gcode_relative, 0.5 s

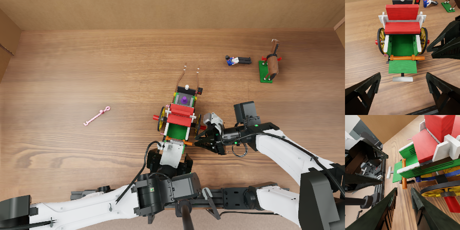R 194 -64 107, -4 90 -44, 83 -22 -51, 30. L 150 28 124, 67 -17 -72, -24 -97 1, 92. Camera 59 26 791, 32 0 -95, -2 -100 0

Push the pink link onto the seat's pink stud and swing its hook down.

T1 G91 G1 X0.0 Y0.0 Z0.0 A0.0 B0.0 C0.0 S31.0
T2 G91 G1 X-2.0 Y39.6 Z28.9 A-0.7 B1.8 C9.4 S51.1
